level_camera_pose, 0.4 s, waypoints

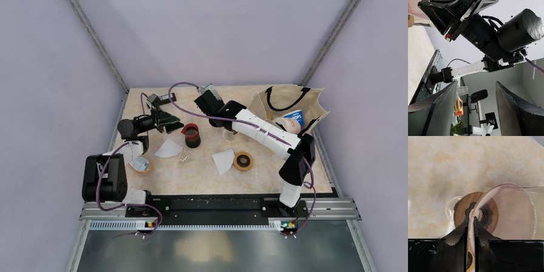R 64 632 479, 10 61 79, 87 -44 23, 5. L -119 559 389, 96 -15 25, -11 -97 -20, 50. Camera 854, -3 87 50, 100 3 0
R516658370510561579587456523005 L470640347596485525489403480050

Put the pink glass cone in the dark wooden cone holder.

R516660370511561579587456522000 L470640347596485525489402480050
